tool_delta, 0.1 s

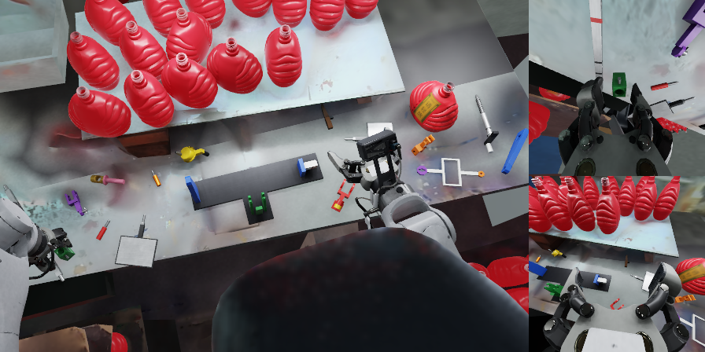R 192 825 356, -38 26 89, 92 0 39, 121. L -482 999 149, -1 100 0, 70 1 72, 45. Camera 1042, 0 95 32, 100 0 0

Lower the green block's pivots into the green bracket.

L499502508500500500499
